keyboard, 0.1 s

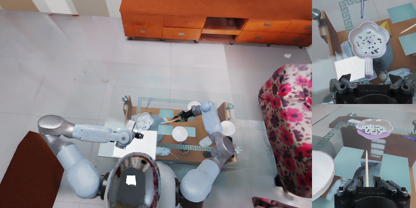R 168 1212 423, -78 61 -15, -18 0 98, 23. L -119 1104 290, 12 94 32, 93 1 -36, 90. Camera 1226, 2 90 43, 100 -2 0

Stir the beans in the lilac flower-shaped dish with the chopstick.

R> d1 r14 s1 z8
